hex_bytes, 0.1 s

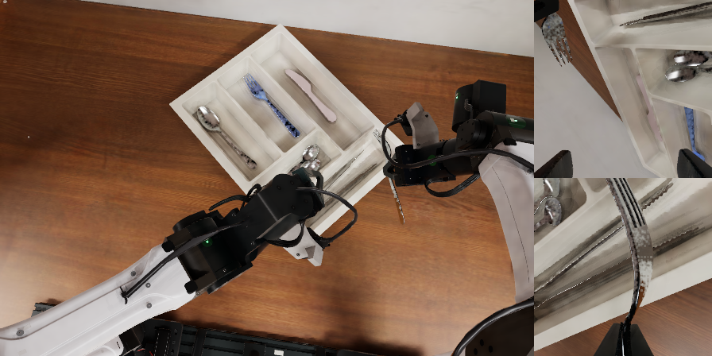R 235 621 187, -36 92 13, 93 34 15, 4. L 66 556 144, 52 64 57, -69 70 -17, 54. Camera 747, 0 96 27, 100 0 0

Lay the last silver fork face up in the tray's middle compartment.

84575683786B7ED7E6FFF8317D580585B80080D6C1
